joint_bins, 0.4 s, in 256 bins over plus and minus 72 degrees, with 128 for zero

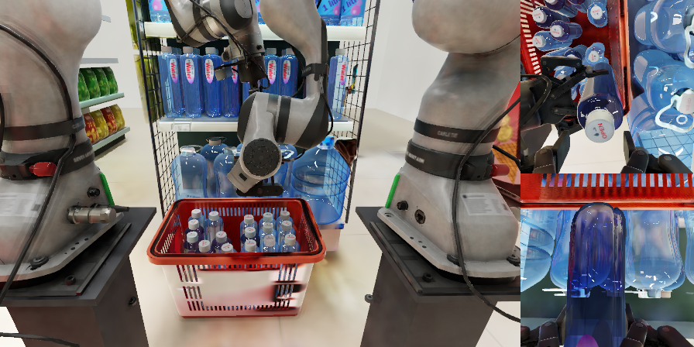R joints 31 42 30 -145 -123 94 -10, 366 -18 443, 93 0 -37, 0 100 -1, 58. L joints -13 5 -29 -143 -17 154 -112, 359 -28 572, -1 -21 -98, 100 -9 1, 60. Camera -424 -3 735, 92 -2 -39, -2 -100 1

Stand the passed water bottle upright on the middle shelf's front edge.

128 128 128 128 128 128 128 50 128 128 128 128 128 128 128 172
